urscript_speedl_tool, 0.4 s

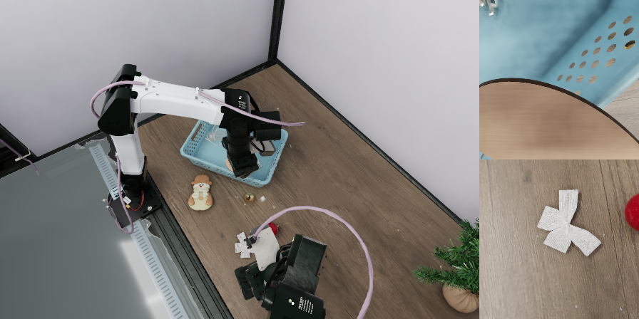R 51 674 151, -25 83 50, 90 2 43, 94. L 3 707 430, 3 100 4, 35 3 -94, 76. Camera 832, 0 84 54, 100 0 0

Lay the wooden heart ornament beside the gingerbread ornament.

speedl(in_tool([0.000, 0.000, 0.000, 0.00, 0.00, 0.00]), a=5) # right
rq_move(0) # right
speedl(in_tool([-0.073, 0.089, 0.015, -0.02, -0.01, 0.29]), a=5) # left
rq_move(61) # left
